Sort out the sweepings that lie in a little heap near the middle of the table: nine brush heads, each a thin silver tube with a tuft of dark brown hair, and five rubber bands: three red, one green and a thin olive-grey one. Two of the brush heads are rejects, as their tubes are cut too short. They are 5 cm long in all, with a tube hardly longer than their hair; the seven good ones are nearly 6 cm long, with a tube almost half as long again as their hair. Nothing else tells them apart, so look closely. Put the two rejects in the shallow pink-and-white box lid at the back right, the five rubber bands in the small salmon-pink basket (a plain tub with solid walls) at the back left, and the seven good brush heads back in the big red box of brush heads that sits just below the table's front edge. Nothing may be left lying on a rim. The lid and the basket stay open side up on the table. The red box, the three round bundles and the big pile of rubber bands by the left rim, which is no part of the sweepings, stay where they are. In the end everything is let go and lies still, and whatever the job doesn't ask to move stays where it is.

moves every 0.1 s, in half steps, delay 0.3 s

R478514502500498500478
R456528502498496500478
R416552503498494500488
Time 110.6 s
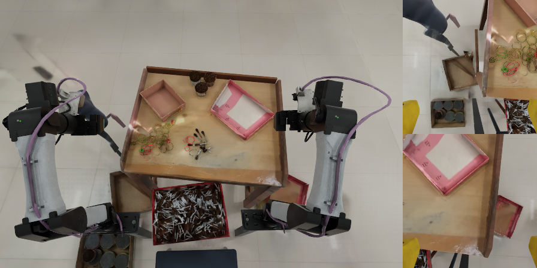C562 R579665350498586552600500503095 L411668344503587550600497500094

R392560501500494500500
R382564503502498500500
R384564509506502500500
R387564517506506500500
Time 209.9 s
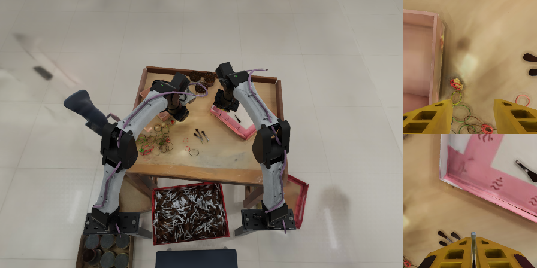C562 R528710395493597522592515464002 L483720382512596524574507434035

R515628515496486494499 L510528455484488501500
R503594508500490498499 L504512476490490499500
R499562512504492500499 L503504484494492498500
R497534516506494500499 L499502486494494500500
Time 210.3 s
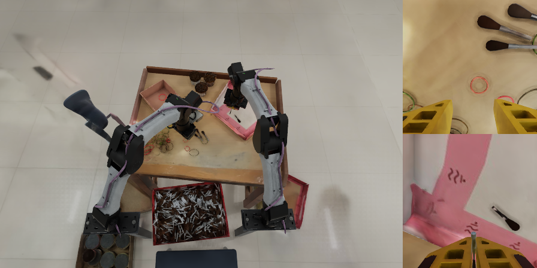C562 R539726403496599517594509468002 L488730366507599510576501436035

R497524508504494500499 L497502486494496500500
R500524500 L497498488494496500500
R502526494 L495498488494498500500
R502522494 L495498488494498500500
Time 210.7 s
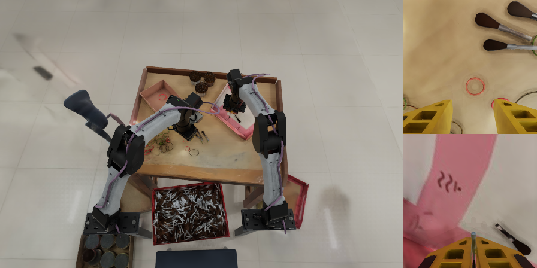C562 R539734404496598518595509470002 L489731365507599509578500438035

R501522492 L495498488494498502500
R504518494 L495498490
R504514496 L496498494
R502510498
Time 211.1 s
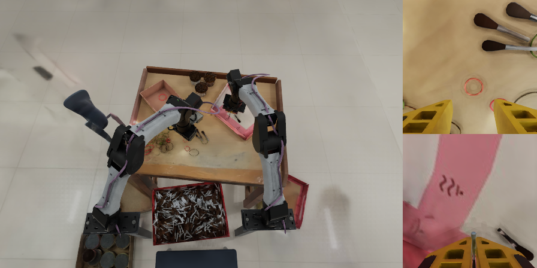C562 R539734405495598519595510471002 L489731365508599509579499438035

R500504498
L502498504
L502498504
L502496504
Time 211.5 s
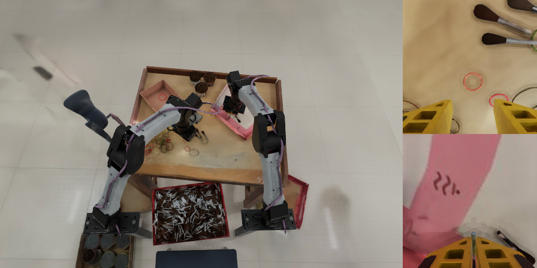C562 R539737404496598518596509472002 L488731364507600507579499439035

L504498504
L504498504
L502498504
hold
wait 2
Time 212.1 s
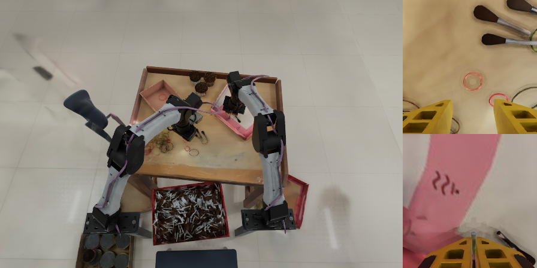C562 R539737404496598517596509472002 L489731364507600507579499439035

hold
R500498500500500500514 L500524500496496502500
R500498500500500500512 L498544498492490505500
R500474500500500500509 L498558498491490507500
R500448500 L498570496487490509500
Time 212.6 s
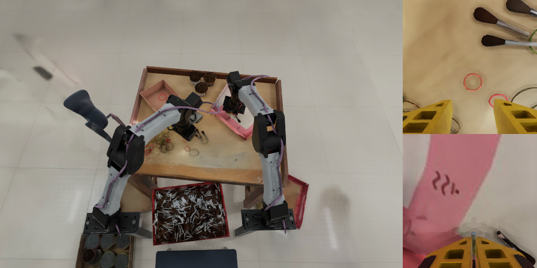C562 R539737404496598517596509472004 L489730364507599507579499439035

R500420502 L496570496487492509500
R500404504 L496560496489496507500
R502420498502500500500 L496548496492498505500
R503446488 L498540498494498504500
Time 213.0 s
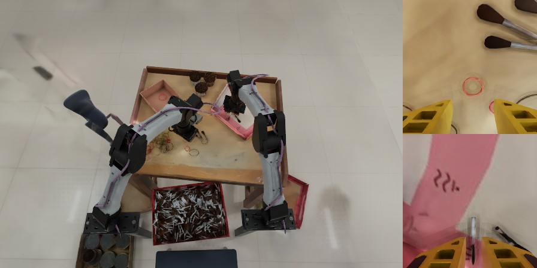C562 R539734404496598517596509472014 L489734364505600505582499443035

R505480482 L498542496492498505500
R503484486 L496544494492498505500
R502486496 L496542494492498505500
R502488500 L496536496494498504500
